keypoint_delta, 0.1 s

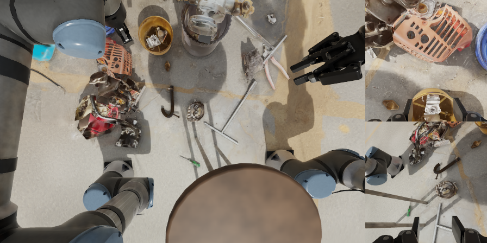R 301 387 75, -63 68 -37, 22 61 76, 44. L -182 556 238, -6 100 -2, -47 -1 88, 54. Camera 761, 3 99 -12, 100 -3 0

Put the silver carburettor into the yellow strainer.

done
